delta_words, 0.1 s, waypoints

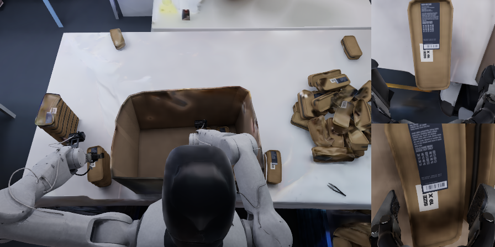R 112 1301 509, 19 92 34, 98 -19 -2, 96. L -470 1134 364, -6 94 34, 98 0 20, 119. Camera 1351, 0 90 44, 100 0 0

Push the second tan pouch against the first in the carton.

R right 17 up 6 cw 2 tipright 4 L right 0 tipaway 0 open 1
